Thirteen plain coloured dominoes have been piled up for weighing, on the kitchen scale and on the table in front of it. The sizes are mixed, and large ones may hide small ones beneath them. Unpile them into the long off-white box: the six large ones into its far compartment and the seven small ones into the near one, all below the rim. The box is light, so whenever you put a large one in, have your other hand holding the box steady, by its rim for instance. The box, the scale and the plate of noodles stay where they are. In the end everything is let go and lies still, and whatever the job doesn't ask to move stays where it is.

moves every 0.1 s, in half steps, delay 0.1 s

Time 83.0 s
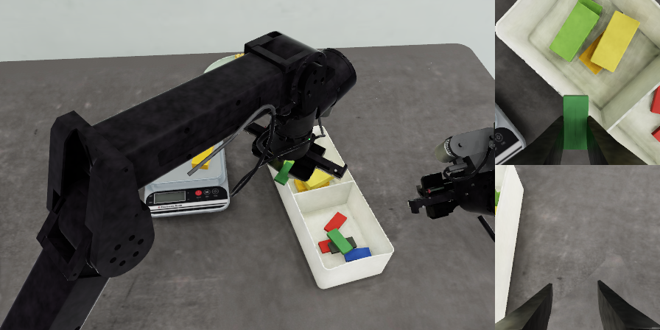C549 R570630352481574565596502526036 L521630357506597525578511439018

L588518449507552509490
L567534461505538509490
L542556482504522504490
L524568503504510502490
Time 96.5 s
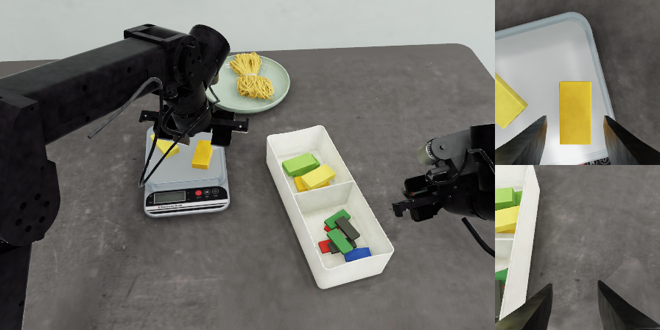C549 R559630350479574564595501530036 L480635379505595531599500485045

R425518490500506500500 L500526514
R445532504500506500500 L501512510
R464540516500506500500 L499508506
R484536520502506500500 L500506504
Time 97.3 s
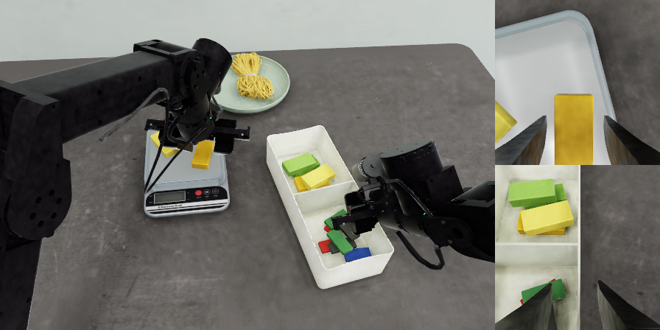C549 R545639353480574564596502529036 L480639381505595531599499485045

R506504501
R504504498
R504504498
R504504498
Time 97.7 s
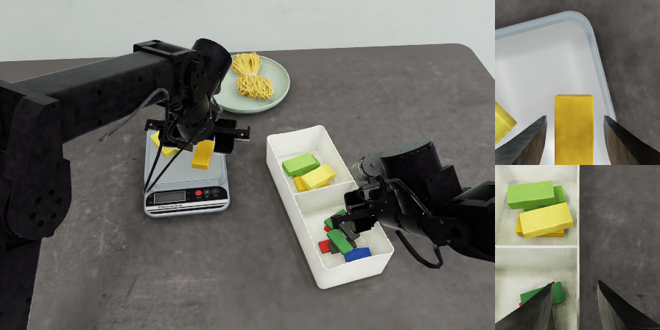C549 R545639353480574564596502528036 L480639381505595532599499485045

R504504500
R504502500
hold
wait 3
R502500500500500500464 L500500500500500500460
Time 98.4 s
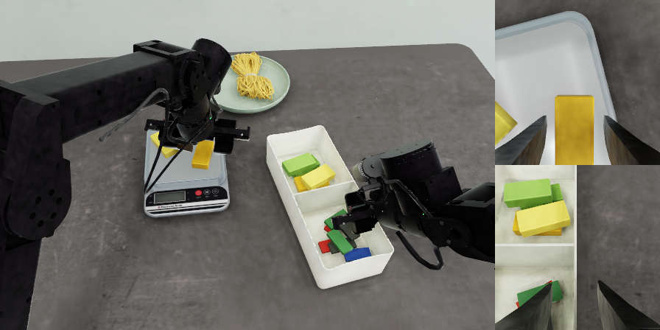C549 R546640353481574565596501528036 L480640381505595532599499485045

R504500500500500500464 L500500500500500500460
R502500500500500500480 L500486500500500500471
L500472500500500500473
L517460496500508500473
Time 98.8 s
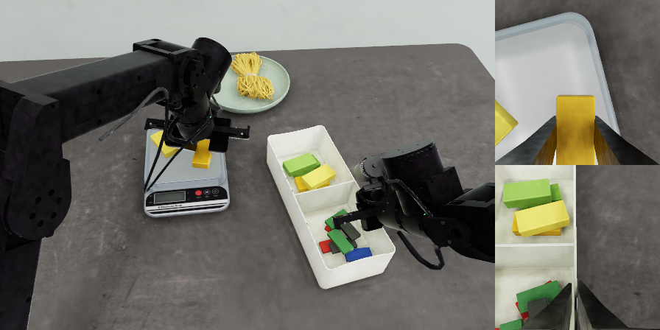C549 R546640353481574565596501527005 L480638381505595532599499485028

L531454489502516500473
L567466477502532500490
L600478467502548500490
L625486459502564498490
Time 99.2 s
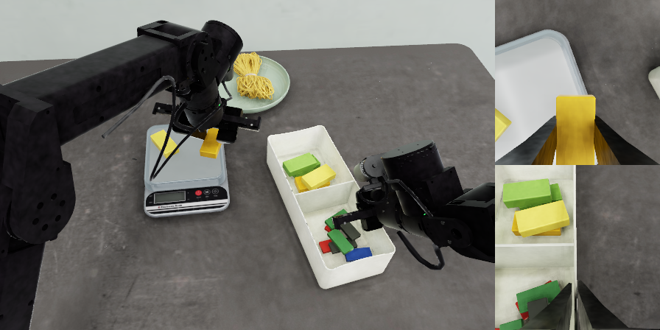C549 R546640353481574565596501527005 L491630379511594533595500468028

L629492458502574498490
L627492459502574496490
L623492459502570496490
L602502465500552498490
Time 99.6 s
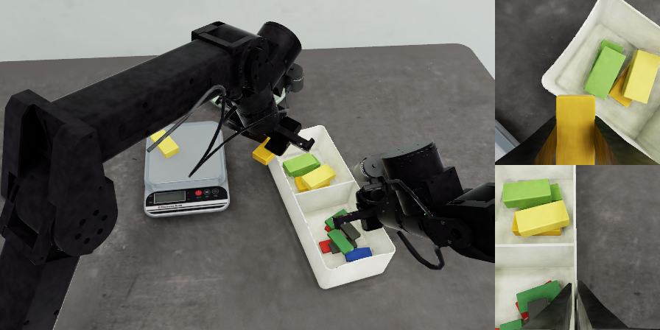C549 R546640353481574565596501527005 L516628373528592527571499429028

L582514471500538500490
L552538482498520502490
L531556491498508502490
L516552502
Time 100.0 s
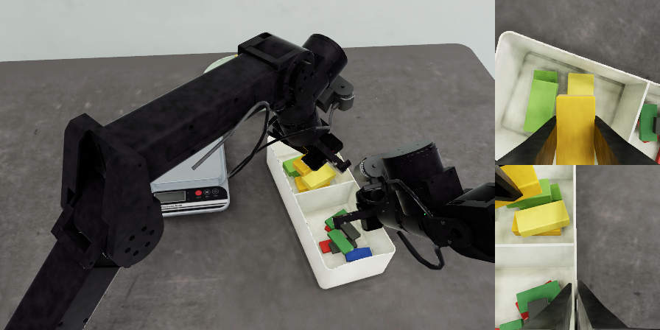C549 R546640353481574565596501527005 L528634369532593521557499418028

L511538505
L510522505
L508514505
L504510500
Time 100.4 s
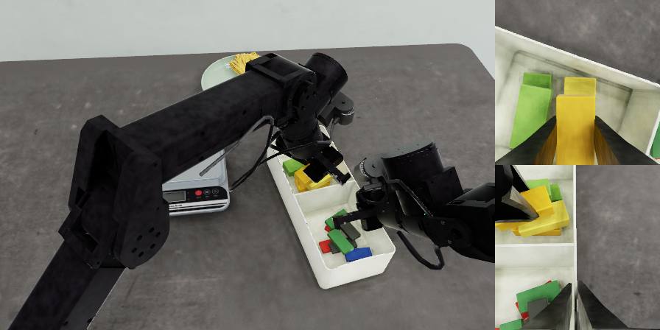C549 R546640353481574565596501527005 L530639370532592521557499418028

L502506500
hold
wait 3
L502500500500500498514
L502502500500500500508
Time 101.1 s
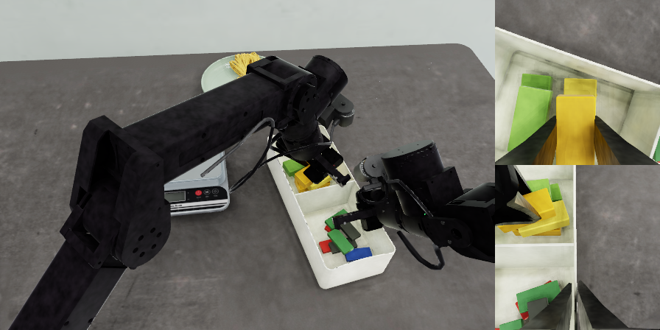C549 R546640353481574565596501527005 L530640370532592522557499418030

L502500498498500500505
hold
L498504496
L500502496
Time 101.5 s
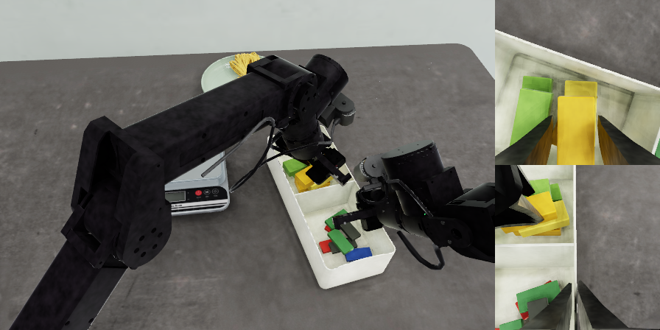C549 R546640353481574565596501528005 L530640370532592522557499418036

L495488493
L489474491
L475448489
L465428490
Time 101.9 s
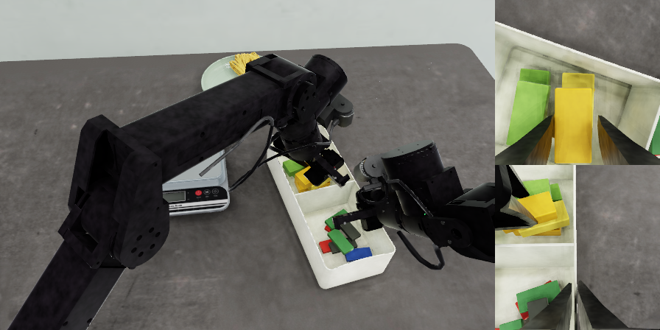C549 R546640353481574565596501528005 L528637368531593520557498418036

L433444507502478498500
L409468520500456500500
L394486535500430502500
L391490540502416502500
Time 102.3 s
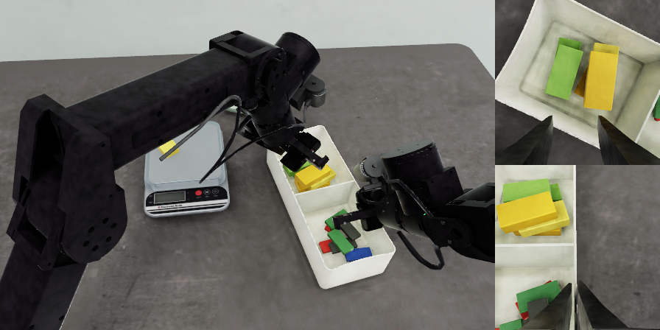C549 R546640353481574565596501528005 L512630370525593525575498434036

L397490539502410502500
L401490538502408500500
L400492533500408500500
L396492529500408502500
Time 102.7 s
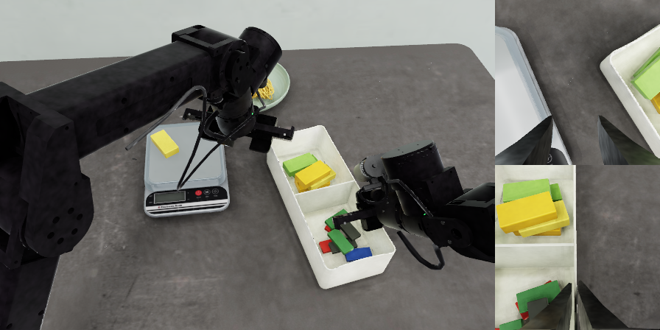C549 R546640353481574565596501528005 L493630376506594534599499485036

L392492531500408502500
L388496530498408502500
L389500526498418502500
L391498522498430502500
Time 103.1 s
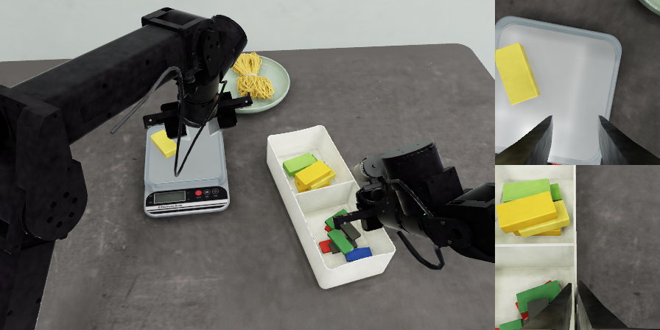C549 R546640353481574565596501528005 L474629382487594530591499541036

L422496516500454504500
L449498511500474504500
L474498503500488504500
L490496501
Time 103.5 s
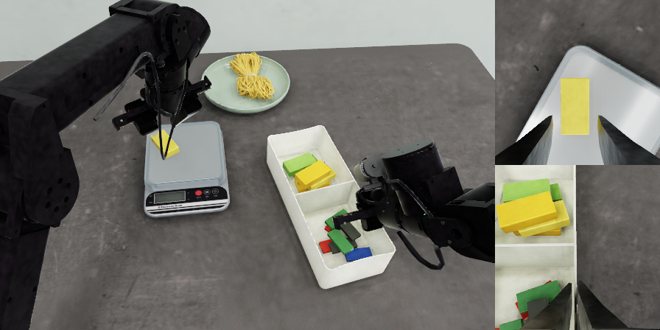C549 R546640353481574565596501528005 L463629384481595526580500560036

L494496499
L496496500
L496498500
L496498500
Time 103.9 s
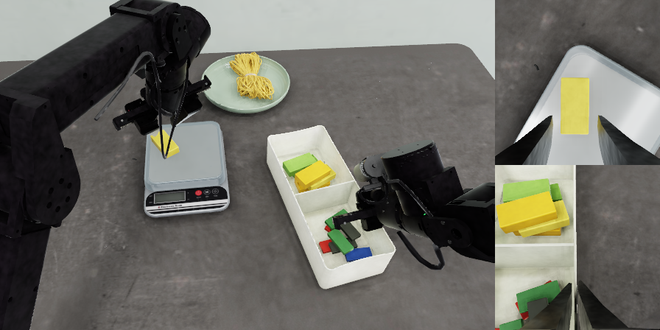C549 R546640353481574565596501528005 L463629384481595526580500560036

L496498500
L494498499
hold
hold
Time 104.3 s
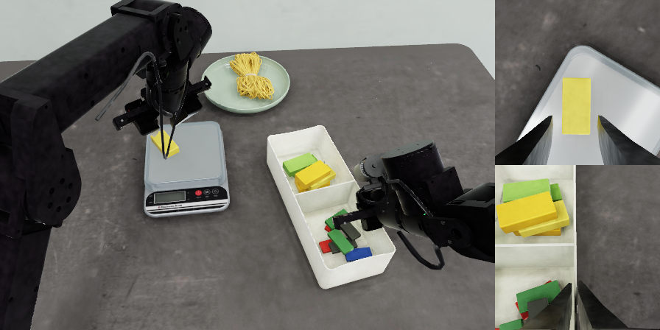C549 R546640353481574565596501528005 L463629384480594526580501560036

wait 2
L500508504500500500509
L497518508502500500509
L495536513502500500505
L492550517
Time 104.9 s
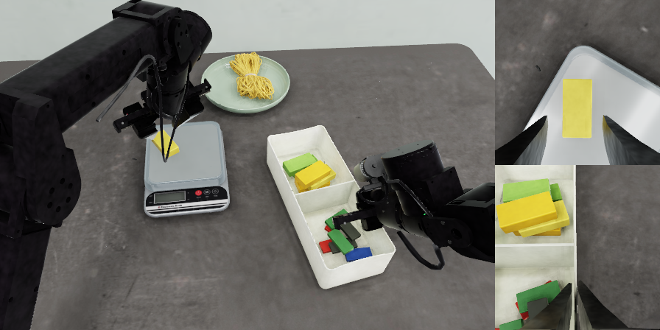C549 R546640353481574565596501527005 L462632385479594526580501560044

L494542517
L497532514
L499518508
L499514506
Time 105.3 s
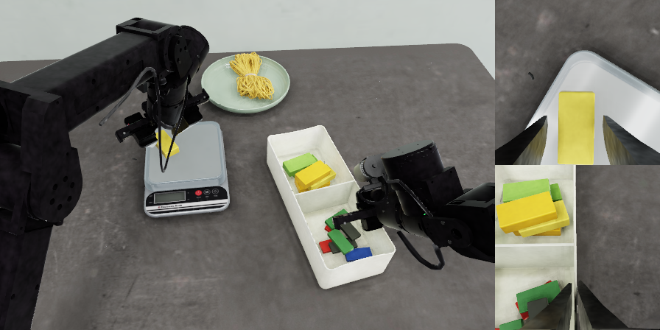C549 R546640353481574565596501527005 L461638387479594526580501560044

L500510504
L500506504
L500506502
L500506502
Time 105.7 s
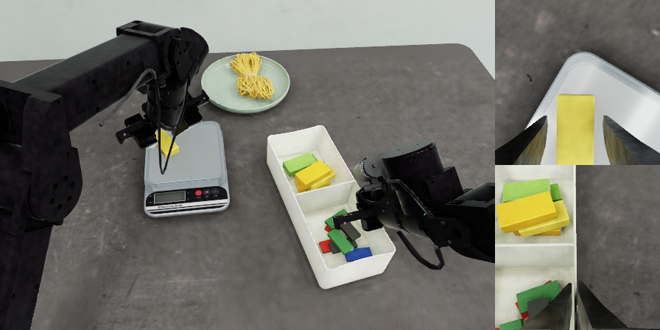C549 R546640353481574565596501527005 L461639387479594527580501560044

L502506502
L500506502
hold
hold
hold
